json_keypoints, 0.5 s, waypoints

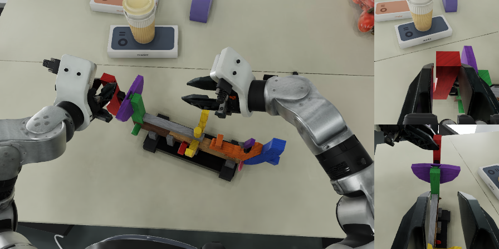R 334 16 216, 13 93 -33, 99 -14 0, 24. L 347 171 190, 85 -20 -48, -22 -97 1, 22. Camera 62 -18 683, 41 6 -91, 14 -99 0
{"right": {"points": [317.9, -95.8, 255.6, 312.2, 19.4, 215.6, 356.0, 13.1, 215.6]}, "left": {"points": [245.1, 195.6, 247.5, 342.7, 151.1, 189.8, 352.0, 191.9, 189.2]}}

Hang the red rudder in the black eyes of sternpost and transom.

{"right": {"points": [317.9, -95.7, 255.5, 312.1, 19.5, 215.7, 355.9, 13.2, 215.7]}, "left": {"points": [243.8, 195.1, 238.8, 342.9, 156.1, 181.5, 349.7, 185.6, 181.1]}}
